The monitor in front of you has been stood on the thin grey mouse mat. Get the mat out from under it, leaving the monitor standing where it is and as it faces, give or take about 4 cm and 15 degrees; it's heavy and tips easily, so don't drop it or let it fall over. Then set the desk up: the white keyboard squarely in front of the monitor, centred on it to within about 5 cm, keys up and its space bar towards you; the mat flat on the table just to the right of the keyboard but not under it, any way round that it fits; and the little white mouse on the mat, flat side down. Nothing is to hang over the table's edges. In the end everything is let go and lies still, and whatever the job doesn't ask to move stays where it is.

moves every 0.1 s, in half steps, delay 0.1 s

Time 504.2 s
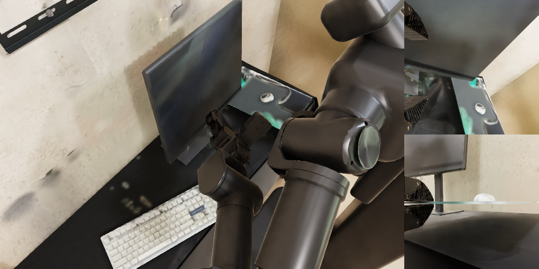C555 R583749449401505514505600496002e667664423 L516698393505554584568560458084e512635259

R487538539496502493499 L523610438458540534500
R487536517494500494498 L519608433458540534500
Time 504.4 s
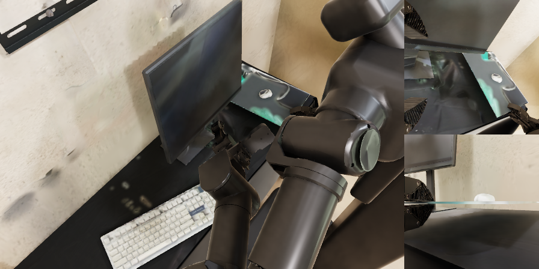C555 R583752453401507515507600496002e664666425 L518706389508564577557560444086e510635260

R489528505495500496499 L518604432458538531500
R494516502498500489514 L519600429458538531500
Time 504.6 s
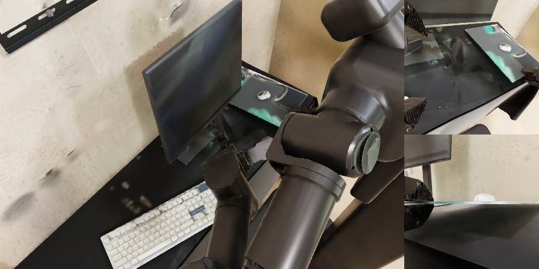C555 R582756455402510515509599494002e661667426 L520720379510579561536555424086e509637261

R496508498498500482506 L519600426457540530500
R501500497499498479506 L520598423455540531500
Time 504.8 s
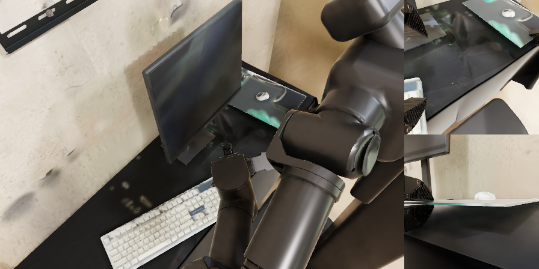C555 R580757454402516515515599493009e663666426 L522730372508588546517545412086e510641263

R503498498498498478500 L516598424455538531500
R502498499498500478507 L517588430461534527500
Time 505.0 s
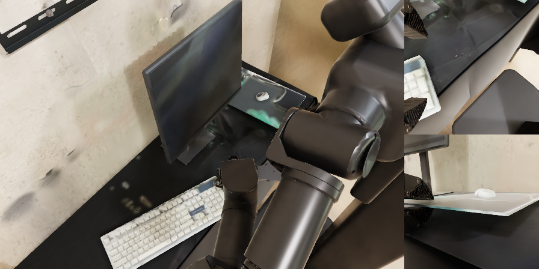C555 R581757454403522514521597493009e667663426 L523737365504594534504534406086e512645264

R501498497499500479506 L513578435466532524500
R500500496499498479509 L511554453475522516500
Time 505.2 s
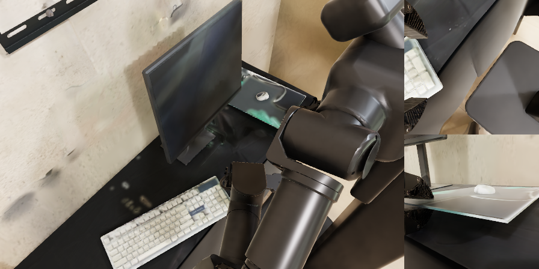C555 R581757455406530514529595492012e670660427 L524746358498598521489521403086e514649266

R500500496499498477506 L507536470483512511500e520524509
R499500498499500477508e525476494 L502516489493506504500e515514502
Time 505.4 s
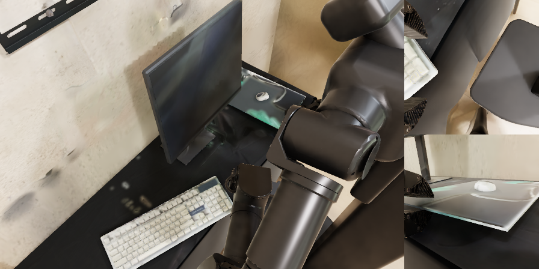C555 R580758454408538513537593492017e673657427 L525750354494599514482512402086e515652268

R498498497498500478506e521480492 L502508496
R497500499499500479508 L494502499
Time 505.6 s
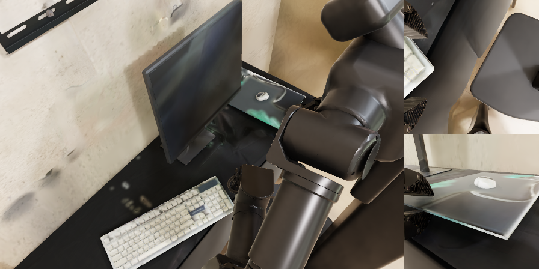C555 R580758454413548513547588492022e676654427 L526752353493599512480510403086e517653268

R496500498499498479506
R509500492499500484505
